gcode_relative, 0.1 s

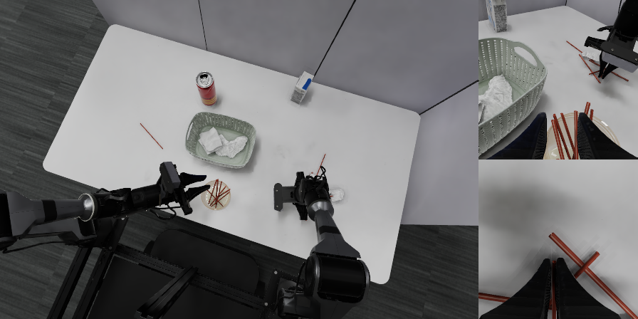R 280 -249 12, 0 0 -100, 94 35 0, 2. L 216 32 153, 55 -72 -43, -72 -67 19, 23. Camera 147 -100 945, 20 7 -98, 32 -95 0

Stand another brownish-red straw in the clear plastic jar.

T1 G91 G1 X1.5 Y1.0 Z9.1 A0.4 B-0.8 C-1.2 S0.0
T2 G91 G1 X3.9 Y5.0 Z-4.8 A4.3 B-0.5 C-1.2 S24.2
